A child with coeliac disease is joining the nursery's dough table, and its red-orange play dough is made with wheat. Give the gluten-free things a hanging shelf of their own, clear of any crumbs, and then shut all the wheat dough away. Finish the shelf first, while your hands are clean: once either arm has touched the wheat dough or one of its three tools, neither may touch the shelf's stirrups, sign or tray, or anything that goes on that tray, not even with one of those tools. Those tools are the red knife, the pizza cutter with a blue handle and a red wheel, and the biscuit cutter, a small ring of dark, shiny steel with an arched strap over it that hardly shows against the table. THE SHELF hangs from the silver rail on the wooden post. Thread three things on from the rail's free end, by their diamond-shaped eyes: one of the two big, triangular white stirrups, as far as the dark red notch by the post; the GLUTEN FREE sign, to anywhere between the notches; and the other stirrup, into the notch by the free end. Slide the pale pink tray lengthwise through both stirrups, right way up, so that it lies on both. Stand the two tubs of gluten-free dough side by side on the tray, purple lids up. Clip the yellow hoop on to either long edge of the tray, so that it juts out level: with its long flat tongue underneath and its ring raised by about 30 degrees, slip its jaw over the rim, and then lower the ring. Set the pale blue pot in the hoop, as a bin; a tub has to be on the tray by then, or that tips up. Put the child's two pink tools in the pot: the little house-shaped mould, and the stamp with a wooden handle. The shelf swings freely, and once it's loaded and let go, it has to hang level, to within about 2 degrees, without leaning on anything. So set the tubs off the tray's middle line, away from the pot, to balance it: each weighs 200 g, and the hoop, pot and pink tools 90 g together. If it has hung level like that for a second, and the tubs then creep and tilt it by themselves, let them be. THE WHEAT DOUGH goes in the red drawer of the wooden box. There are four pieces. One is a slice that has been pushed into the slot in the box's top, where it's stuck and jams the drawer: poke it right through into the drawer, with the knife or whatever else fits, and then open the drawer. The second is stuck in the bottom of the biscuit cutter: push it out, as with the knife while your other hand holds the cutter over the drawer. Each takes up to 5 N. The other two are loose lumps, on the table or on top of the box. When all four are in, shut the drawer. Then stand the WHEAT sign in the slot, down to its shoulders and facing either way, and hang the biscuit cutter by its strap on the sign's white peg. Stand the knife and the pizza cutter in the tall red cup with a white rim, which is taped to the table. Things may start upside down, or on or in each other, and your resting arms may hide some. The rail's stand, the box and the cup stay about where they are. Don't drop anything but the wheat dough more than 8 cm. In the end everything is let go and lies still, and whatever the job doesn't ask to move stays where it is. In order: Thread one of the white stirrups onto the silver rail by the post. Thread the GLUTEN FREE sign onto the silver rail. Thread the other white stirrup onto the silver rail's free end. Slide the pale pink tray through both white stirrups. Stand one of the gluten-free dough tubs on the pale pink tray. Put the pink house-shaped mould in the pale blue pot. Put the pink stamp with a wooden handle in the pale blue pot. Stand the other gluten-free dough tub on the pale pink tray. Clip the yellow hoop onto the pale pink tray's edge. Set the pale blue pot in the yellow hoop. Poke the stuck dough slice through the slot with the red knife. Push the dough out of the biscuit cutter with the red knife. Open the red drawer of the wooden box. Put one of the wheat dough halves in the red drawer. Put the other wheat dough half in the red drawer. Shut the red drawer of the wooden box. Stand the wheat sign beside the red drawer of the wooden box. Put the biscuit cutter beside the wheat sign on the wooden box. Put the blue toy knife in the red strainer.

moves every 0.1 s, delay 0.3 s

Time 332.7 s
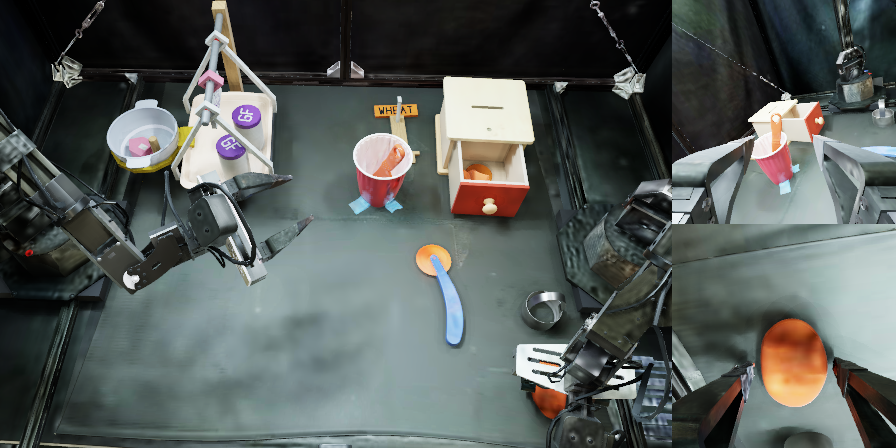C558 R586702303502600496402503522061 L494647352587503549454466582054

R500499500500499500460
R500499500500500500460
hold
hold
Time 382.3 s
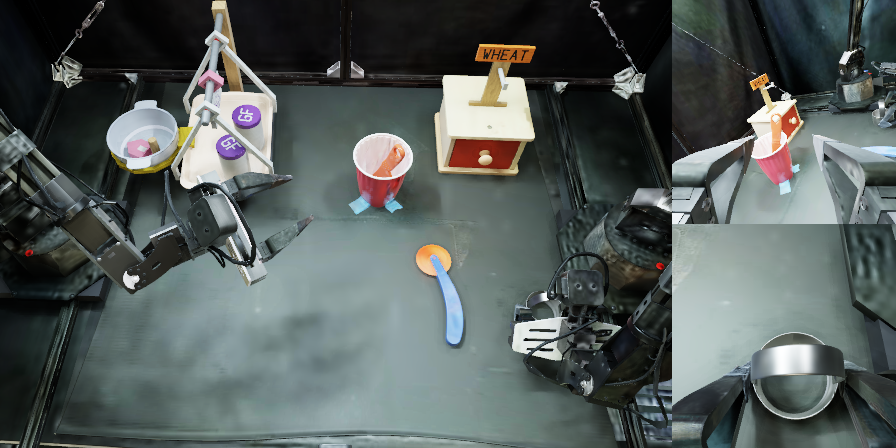C558 R588701338502564577600501497059 L494647352587503549454466582054

R500500500500500500483
R500500500500500500488
R500500500500500500488
R500500500500500500488
hold
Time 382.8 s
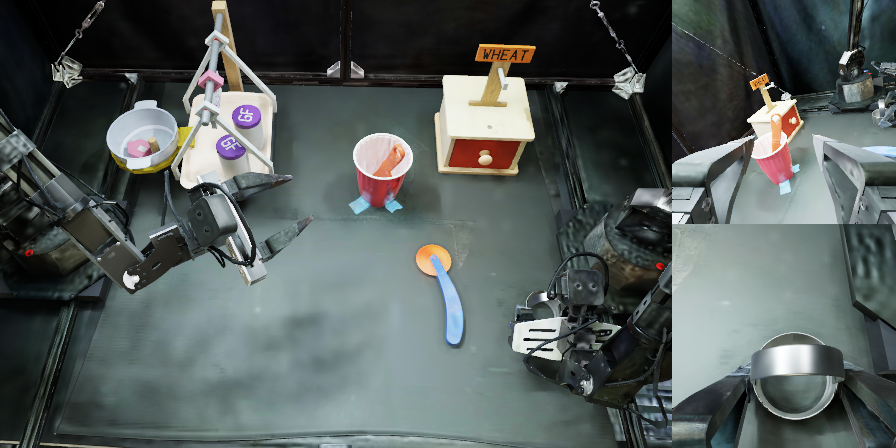C558 R588701338502564577600501497055 L494647352587503549454466582054

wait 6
R500497500
R500493500
R499480503
R497469506
R492461521499500499490
R487459534
R486466540
R487474538499501500490
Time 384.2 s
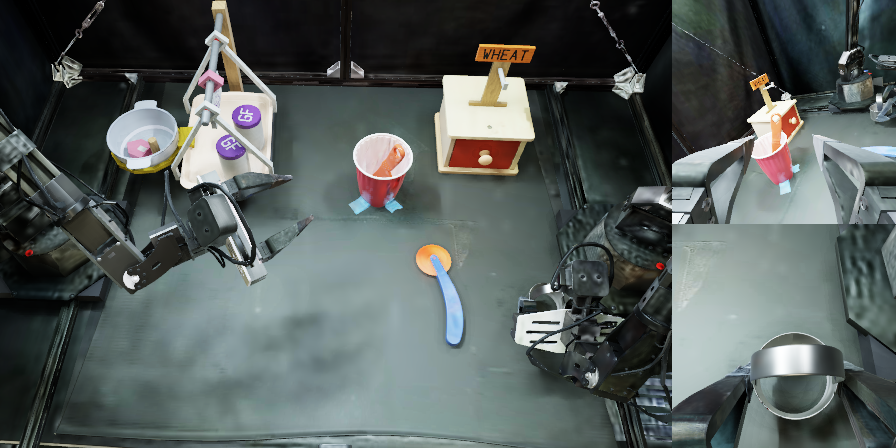C558 R587692341502564577600500498055 L494647352587503549454466582054

R488479536
R491485526
R491486526
R490485530
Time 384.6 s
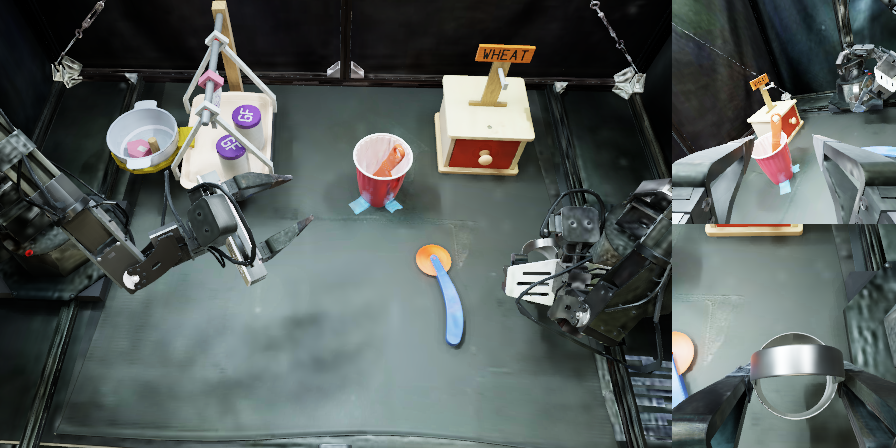C558 R583683355504565576600498496055 L494647352587503549454466582054

R488484536
R491488527
R491488527500500502490
R490486530
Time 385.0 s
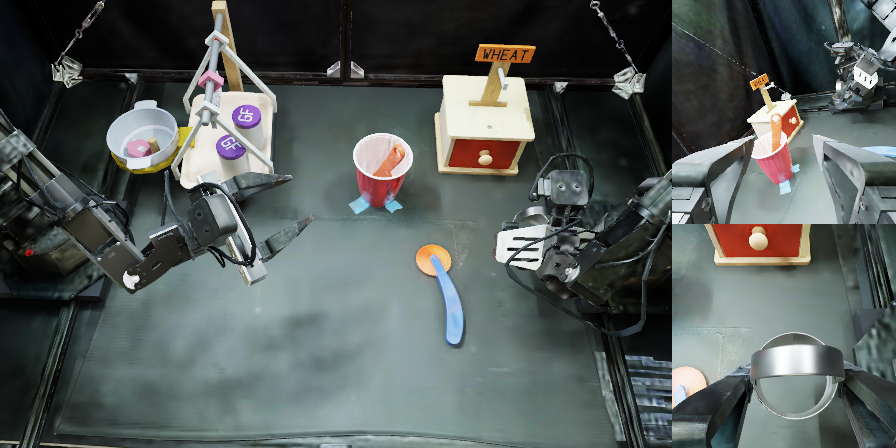C558 R580677367505565576600498495055 L494647352587503549454466582054

R489484537
R491487527
R492487528501500502490
R490486531
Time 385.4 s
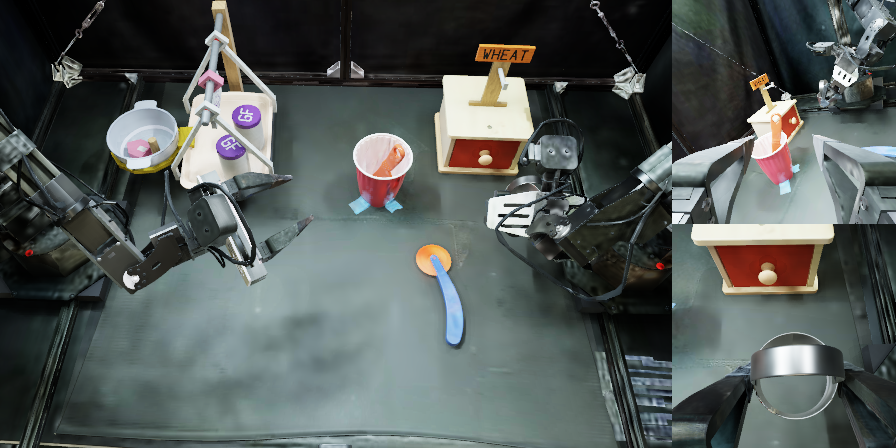C558 R577674376505565576600499495055 L494647352587503549454466582054

R490484538
R491487528
R491487525502499502490
R489487523502498503490
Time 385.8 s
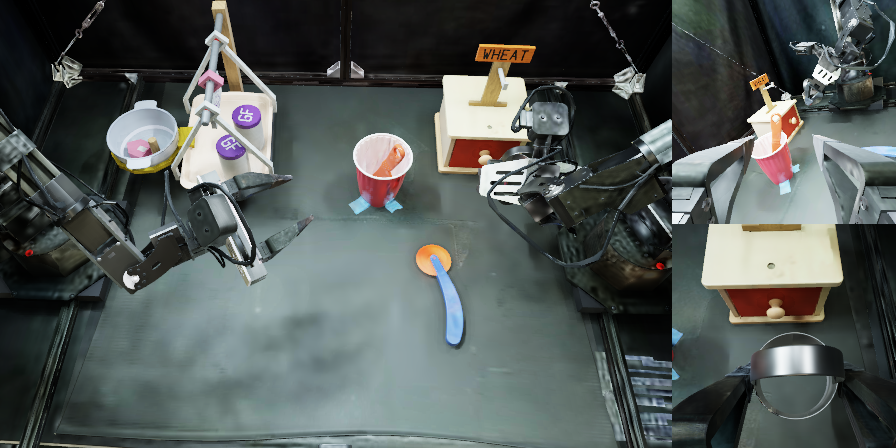C558 R576670389506565576600498494055 L494647352587503549454466582054

R490486523501499503490
R490487520501499503490
R490488516501499503490
R489489513501498503490
